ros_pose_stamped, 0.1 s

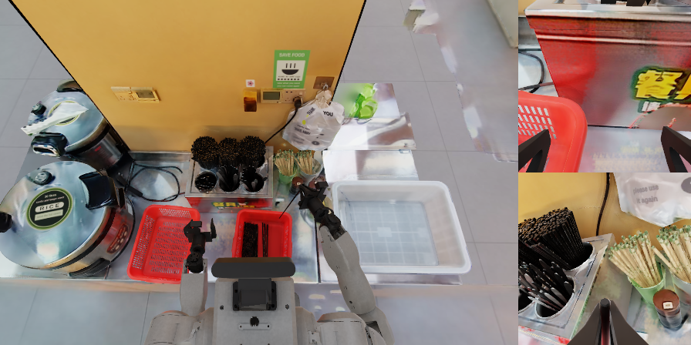R 529 -185 337, 87 38 -31, 24 -88 -41, 6. L 438 251 164, 92 2 -38, 2 -100 1, 89. Camera 62 -15 1444, 44 0 -90, -1 -100 -1
right_pose: {position: {x: 0.5292, y: -0.1851, z: 0.3373}, orientation: {x: -0.810, y: 0.011, z: -0.533, w: 0.244}}
right_gripper: {position: 0.0061}
left_pose: {position: {x: 0.4382, y: 0.2512, z: 0.1637}, orientation: {x: -0.832, y: -0.010, z: -0.555, w: 0.004}}
left_gripper: {position: 0.0888}

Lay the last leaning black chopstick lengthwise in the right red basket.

right_pose: {position: {x: 0.5137, y: -0.1734, z: 0.3087}, orientation: {x: -0.834, y: 0.009, z: -0.496, w: 0.240}}
right_gripper: {position: 0.0015}
left_pose: {position: {x: 0.4391, y: 0.2492, z: 0.1646}, orientation: {x: -0.832, y: -0.010, z: -0.555, w: 0.004}}
